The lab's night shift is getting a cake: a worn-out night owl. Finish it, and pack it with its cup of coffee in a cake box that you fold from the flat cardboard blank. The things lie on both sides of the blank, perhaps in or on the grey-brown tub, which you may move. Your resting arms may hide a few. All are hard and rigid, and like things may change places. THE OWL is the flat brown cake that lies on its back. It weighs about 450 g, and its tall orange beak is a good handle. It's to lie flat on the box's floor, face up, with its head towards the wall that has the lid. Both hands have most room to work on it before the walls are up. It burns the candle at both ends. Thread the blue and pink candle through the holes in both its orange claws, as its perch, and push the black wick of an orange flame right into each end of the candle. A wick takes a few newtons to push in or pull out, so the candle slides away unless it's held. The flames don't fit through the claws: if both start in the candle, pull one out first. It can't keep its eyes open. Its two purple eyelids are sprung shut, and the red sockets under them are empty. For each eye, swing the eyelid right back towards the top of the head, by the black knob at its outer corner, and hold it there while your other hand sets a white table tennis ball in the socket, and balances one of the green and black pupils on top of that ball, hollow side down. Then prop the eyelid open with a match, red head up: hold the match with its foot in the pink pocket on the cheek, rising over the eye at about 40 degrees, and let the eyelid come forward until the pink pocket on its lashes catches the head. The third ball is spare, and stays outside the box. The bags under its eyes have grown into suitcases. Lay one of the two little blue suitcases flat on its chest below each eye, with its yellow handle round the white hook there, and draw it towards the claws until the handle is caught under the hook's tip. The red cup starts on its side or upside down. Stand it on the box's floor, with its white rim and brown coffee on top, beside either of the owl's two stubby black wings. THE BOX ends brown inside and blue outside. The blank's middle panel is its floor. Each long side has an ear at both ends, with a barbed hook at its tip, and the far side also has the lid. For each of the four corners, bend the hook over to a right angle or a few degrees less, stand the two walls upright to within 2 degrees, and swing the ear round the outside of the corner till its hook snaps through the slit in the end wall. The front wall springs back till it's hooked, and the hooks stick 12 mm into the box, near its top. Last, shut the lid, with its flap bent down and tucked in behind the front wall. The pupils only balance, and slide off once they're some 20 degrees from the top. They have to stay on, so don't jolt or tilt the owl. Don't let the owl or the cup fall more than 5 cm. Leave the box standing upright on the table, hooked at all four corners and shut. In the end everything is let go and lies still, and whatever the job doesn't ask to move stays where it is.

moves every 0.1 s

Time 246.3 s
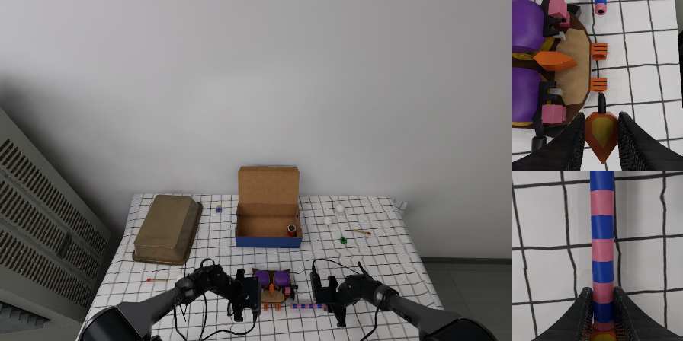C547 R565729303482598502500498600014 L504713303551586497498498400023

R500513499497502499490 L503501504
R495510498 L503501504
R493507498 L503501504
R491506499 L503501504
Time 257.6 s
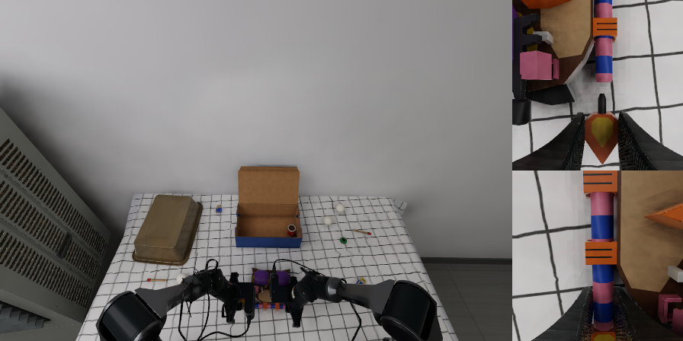C547 R533732303482598501505500600014 L495727305537593498495500400023

L499511497
L500510498
L501510497
L502510496
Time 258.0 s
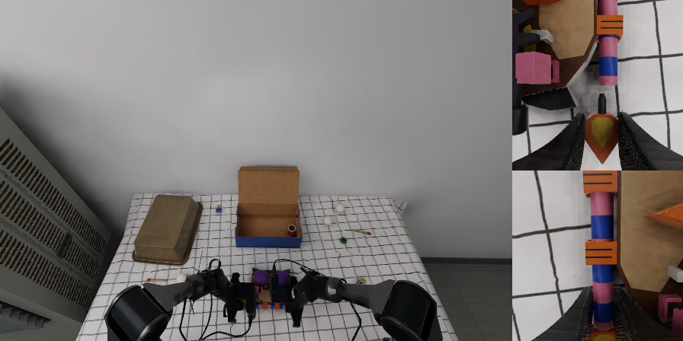C547 R533732303482598501505500600014 L496730306536593499496500400023

L500507496
L498504496
L497503496
L497503496
L497503495
L497503495
L497503495
L496502496
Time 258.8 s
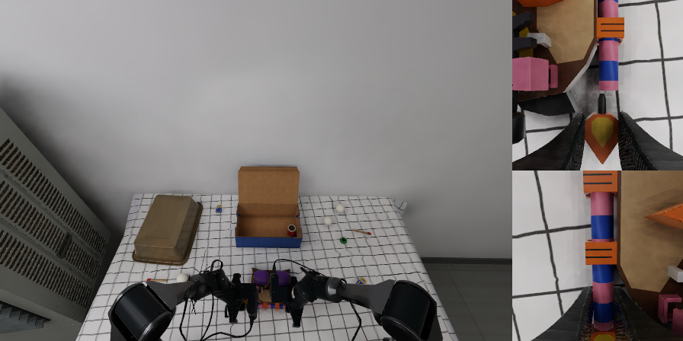C547 R533732303482598501505500600014 L496731305536593499496501400023

L496502496
L497502497
L498502497
L498501498
L497502497
L498502497
L497501498
L498501498
L498501498
L498501498
L498501498
L498501498
L498501498
L498501498
L498501498
L498501499
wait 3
L499500499
L500500500500501501490
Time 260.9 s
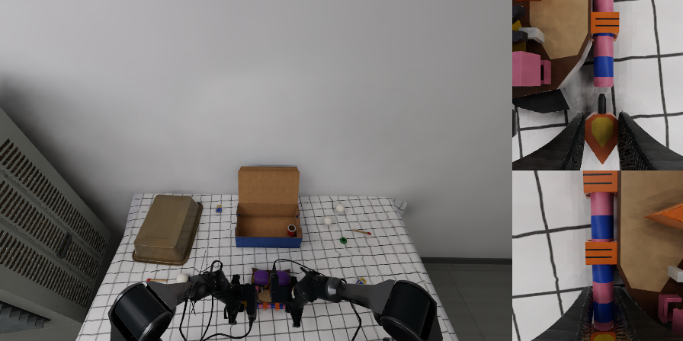C547 R533732303482598501505500600014 L496731305536593498496500400023

hold
hold
hold
L502499500
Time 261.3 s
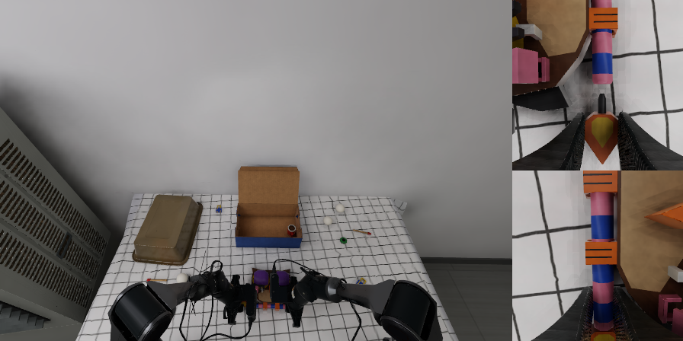C547 R533732303482598501505500600014 L495731305535594498495500400023

L502499500
L502499500
L502499501
L502499501
L502499501
L502498501
L502498501
